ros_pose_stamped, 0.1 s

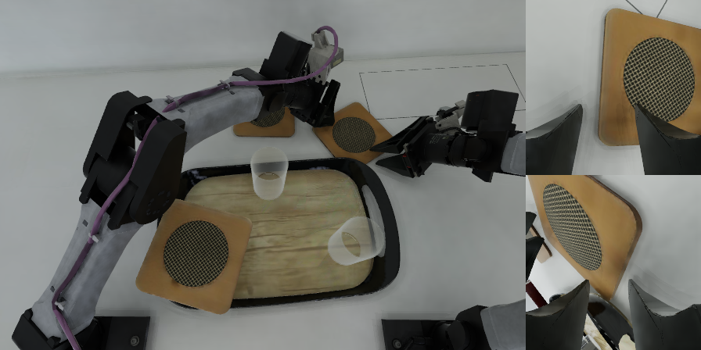R 367 -255 25, 51 47 -72, -51 -52 -69, 37. L 469 -136 28, 30 -77 -57, -76 -55 35, 51. Camera 72 1 576, 40 1 -92, 1 -100 -1
right_pose: {position: {x: 0.3666, y: -0.2555, z: 0.0246}, orientation: {x: -0.857, y: 0.357, z: -0.156, w: 0.337}}
right_gripper: {position: 0.0372}
left_pose: {position: {x: 0.4686, y: -0.1359, z: 0.0278}, orientation: {x: 0.822, y: -0.328, z: 0.318, w: 0.339}}
left_gripper: {position: 0.0508}

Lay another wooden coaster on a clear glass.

right_pose: {position: {x: 0.3731, y: -0.2523, z: 0.0209}, orientation: {x: -0.860, y: 0.355, z: -0.155, w: 0.333}}
right_gripper: {position: 0.0383}
left_pose: {position: {x: 0.4601, y: -0.1411, z: 0.0232}, orientation: {x: 0.827, y: -0.328, z: 0.307, w: 0.337}}
left_gripper: {position: 0.0511}
